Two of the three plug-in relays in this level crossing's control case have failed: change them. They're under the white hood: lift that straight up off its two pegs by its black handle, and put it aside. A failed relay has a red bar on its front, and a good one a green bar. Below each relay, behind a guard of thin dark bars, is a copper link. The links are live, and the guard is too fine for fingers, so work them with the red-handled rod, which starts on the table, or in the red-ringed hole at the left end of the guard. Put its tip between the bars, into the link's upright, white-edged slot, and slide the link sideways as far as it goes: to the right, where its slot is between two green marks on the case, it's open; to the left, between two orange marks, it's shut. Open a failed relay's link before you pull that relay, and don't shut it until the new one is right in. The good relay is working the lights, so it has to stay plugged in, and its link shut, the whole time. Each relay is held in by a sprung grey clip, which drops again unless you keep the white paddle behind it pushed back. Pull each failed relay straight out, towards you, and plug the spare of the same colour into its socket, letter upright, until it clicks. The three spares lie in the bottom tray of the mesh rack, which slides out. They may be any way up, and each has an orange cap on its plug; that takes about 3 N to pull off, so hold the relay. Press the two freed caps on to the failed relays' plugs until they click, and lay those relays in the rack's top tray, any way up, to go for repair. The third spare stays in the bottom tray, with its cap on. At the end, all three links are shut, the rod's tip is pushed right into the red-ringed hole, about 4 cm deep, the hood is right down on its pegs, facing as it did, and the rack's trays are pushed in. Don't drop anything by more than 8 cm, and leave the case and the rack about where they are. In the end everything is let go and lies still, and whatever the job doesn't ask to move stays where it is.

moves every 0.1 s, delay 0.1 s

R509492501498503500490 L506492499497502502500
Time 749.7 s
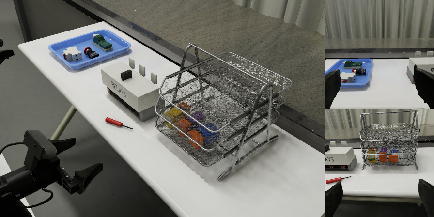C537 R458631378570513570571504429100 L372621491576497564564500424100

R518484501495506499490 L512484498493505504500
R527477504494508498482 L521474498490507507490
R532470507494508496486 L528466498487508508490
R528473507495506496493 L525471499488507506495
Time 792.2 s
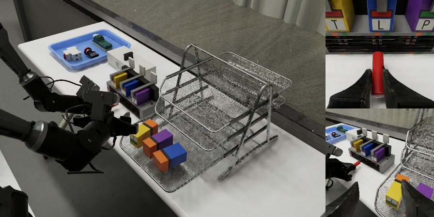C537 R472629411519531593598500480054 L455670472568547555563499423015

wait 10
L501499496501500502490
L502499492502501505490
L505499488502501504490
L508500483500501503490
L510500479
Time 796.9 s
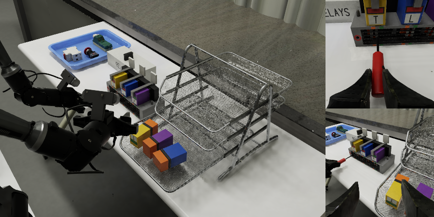C537 R472629411519531593598500480054 L438667478569546555561501421015

L494510503499498503490
L494510503499498503490
L494510503499498503490
L494510503499498503490
L495509503499499503490
L495506502
L496504502
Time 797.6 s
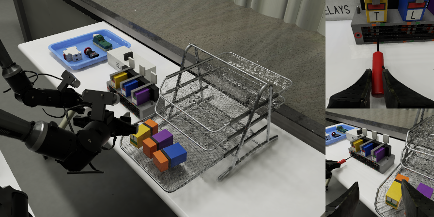C537 R472629411519531593598500480054 L438669479569548555562502421015

L497503501
L497503501
L497503501
L497503501
L497503501
L497503501
L497503501
L497502501
L498501501
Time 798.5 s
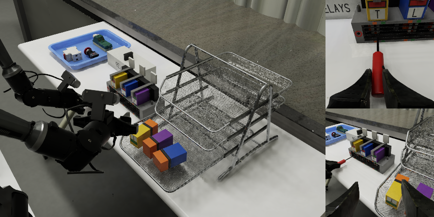C537 R472629411519531593598500480054 L438669479568548555562502421015

L498501501
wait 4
L502500502
L504499504
L507499505
L509498504
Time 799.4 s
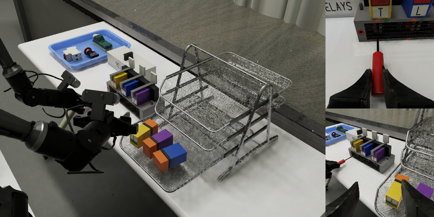C537 R472629411519531593598500480054 L437670480567549555563502422015

L510497502
L510497502
L511497503501501500490
L511497503
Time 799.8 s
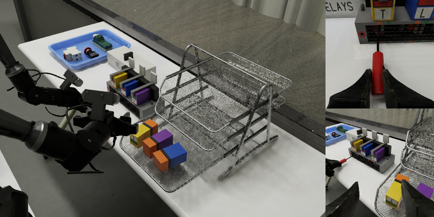C537 R472629411519531593598500480054 L439670482566550556563502423015

L511497502
L509496501
L508495501
L506494500
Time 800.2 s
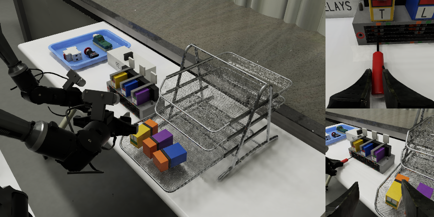C537 R472629411519531593598500480054 L440671483566551556563503423015

L506494500
L506494500
L506494499
L506494499
L506494499
L506494499
L506494499
L506494499
L505495499
L504495500
L503495500
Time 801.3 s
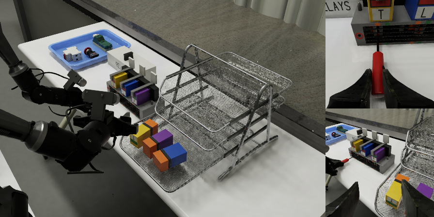C537 R472629411519531593598500480054 L441671483566551555563503422015

L503495500
L503495500
L503495500
L503495500
L503495500
L503495500
L502495500
L502496500
L502496500
L502496500
L502496500
L504496502501500498490
L507496504
L506496503
L506496505501500498490
L507496506502500497490
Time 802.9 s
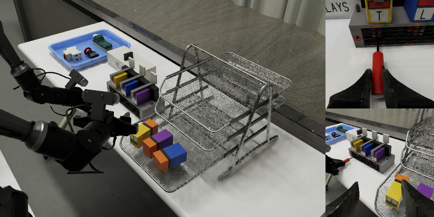C537 R472629411519531593598500480054 L442671483566551555563503422015

L506496505502500497490
L506495505501499497490
L506495506501499497490
L506495505
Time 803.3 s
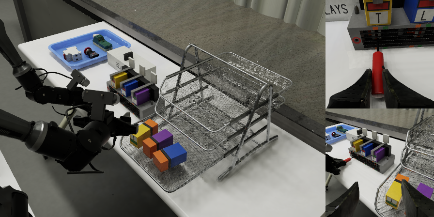C537 R472629411519531593598500480054 L443671484567550555562504422015

L504495503
L503495501
L502495501
L502495501
L502495501
L502495501
L502495501
L502495501
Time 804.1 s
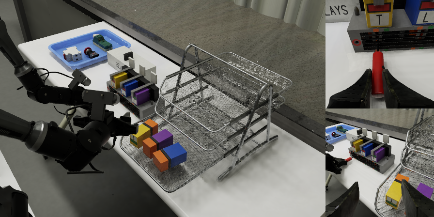C537 R472629411519531593598500480054 L444671485567549555562504422015

L502495501
L502495501
L501496501
L501496501
L502496501
L502496501
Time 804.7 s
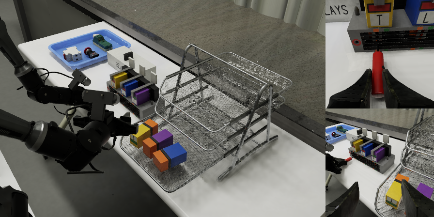C537 R472629411519531593598500480054 L444671485567549555562503422015

L501496501
L501495501
L501495501
L501496501
L501496501
L501496501
L501495501
L501495501
L501496501
L501496501
L502498496501500501490
L502499491502500503490
L505499489
L508499485
L510499482
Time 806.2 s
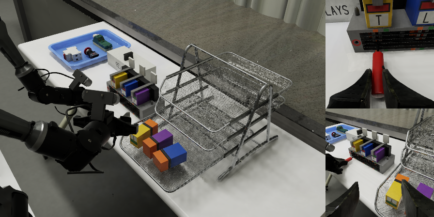C537 R472629411519531593598500480054 L445671485565549558564505423015

L511499479
L511499478500503501490
L510499478500503501490
L507499481500504501490
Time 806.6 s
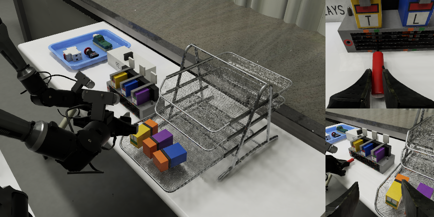C537 R472629411519531593598500480054 L447671482564549559566505425015

L506499484501505501490
L505499484501505501490
L505499484500506501490
L498499489500506501490
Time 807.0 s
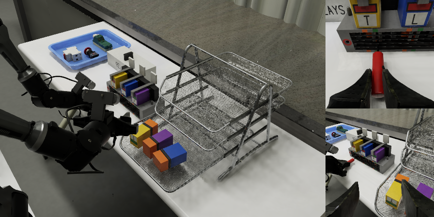C537 R472629411519531593598500480054 L448671481563549560567505426015

L491500494500506502490
L482500487500506502490
L475501481499504501490
L465501482
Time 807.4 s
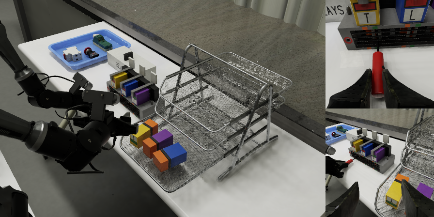C537 R472629411519531593598500480054 L445671480565549558564506423015

L459500487
L467504493
L470510503498501504490
L471511510498501506490
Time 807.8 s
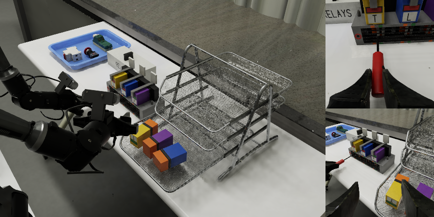C537 R472629411519531593598500480054 L436667476568545558563504423015

L471511513498500506490
L473512514498499506490
L475513512498499506490
L480514508498500506490
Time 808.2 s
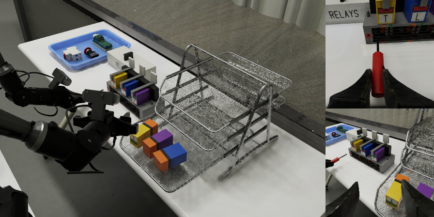C537 R472629411519531593598500480054 L431666480569545557562504422015

L486515507498500506490
L491515507498499506490
L493515507498499506490
L494516507498499506490
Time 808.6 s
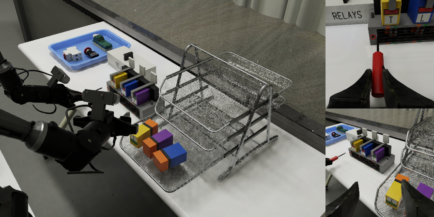C537 R472629411519531593598500480054 L430665482569544557562504421015

L496517506497499506490
L496518505497499507490
L494519503497499507490
L491521501497499508490
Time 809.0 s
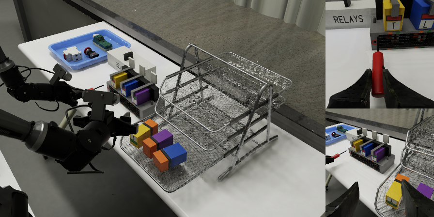C537 R472629411519531593598500480054 L432664484570543557562503422015

L490522499497499508490
L489522499497500508490
L489522499497500508490
L489522499497499508490
L489522500497499508490
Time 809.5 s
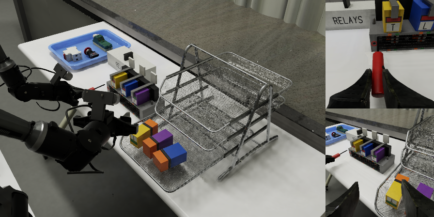C537 R472629411519531593598500480054 L433663484570542557562503422015

L488523500497499509490
L488522500497499508490
L488522500497499508490
L488522500497499508490
L488522500497499508490
L488522500497499508490
L488522500497499508490
L488522500497499508490
L488522500497499508490
L489519500498499507490
L492513500498499505490
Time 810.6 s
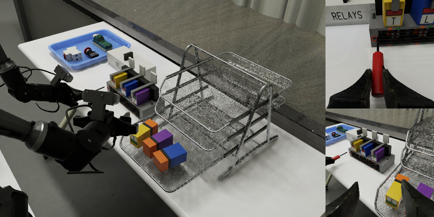C537 R472629411519531593598500480054 L431666484569546556561504421015

L495507501499499503490
L496505501
L496504501
L497504501
